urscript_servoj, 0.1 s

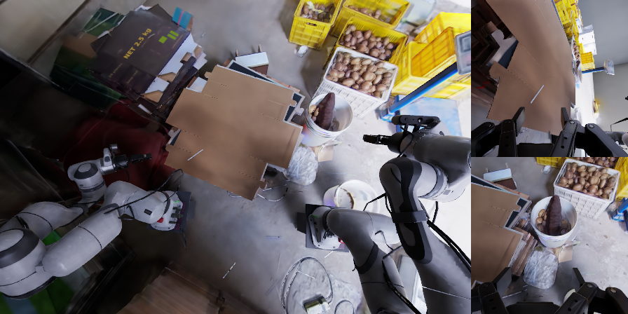R joints -4 -64 -8 -162 -1 127 -10, 351 -510 755, 49 2 -87, 2 -100 -1, 88. L joints -20 -45 99 -161 -6 122 53, 248 563 500, 44 -80 -41, -3 -47 88, 58. Camera 24 10 1466, 26 6 -96, 10 -99 -4
servoj([-0.0611, -1.1196, -0.1333, -2.8240, -0.0255, 2.2148, -0.1659]) # right
rq_move(1) # right
servoj([-0.3429, -0.7773, 1.7228, -2.8139, -0.1117, 2.1258, 0.9217]) # left
rq_move(89) # left

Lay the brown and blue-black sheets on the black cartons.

servoj([-0.8574, -1.0072, 2.3247, -2.4689, -0.0552, 1.9877, 0.9747]) # left
rq_move(87) # left
